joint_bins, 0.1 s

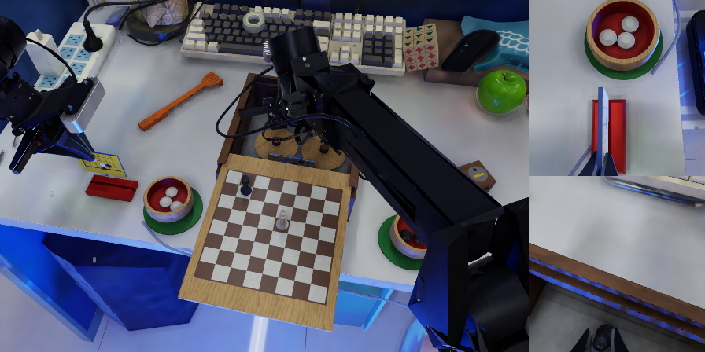R joints 30 150 139 -35 9 9, 594 3 68, 65 19 -74, 29 -96 0, 11. L joints 8 133 120 -83 33 105, 440 282 93, -3 -57 -82, -100 5 0, 3. Camera 75 -28 605, 57 8 -82, 13 -99 0

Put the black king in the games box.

128 128 129 128 128 128 75 128 128 128 128 128 128 0
